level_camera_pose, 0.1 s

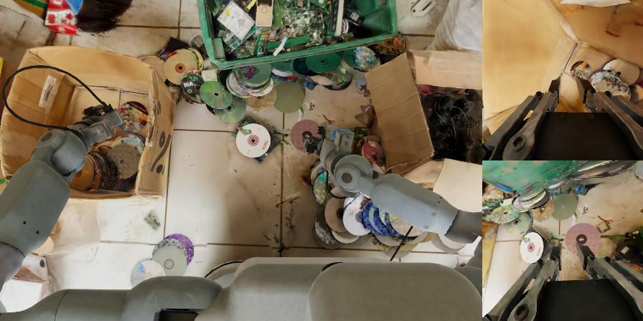R 208 1228 299, -24 82 51, 96 27 3, 28. L -380 1071 338, 5 82 58, 38 52 -77, 29. Camera 1347, -1 98 18, 100 1 0
R552807325476582551596527503028 L405768334505582558538552423029

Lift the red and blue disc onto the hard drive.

R556808327477583551597524505027 L411750332505578563549553431029
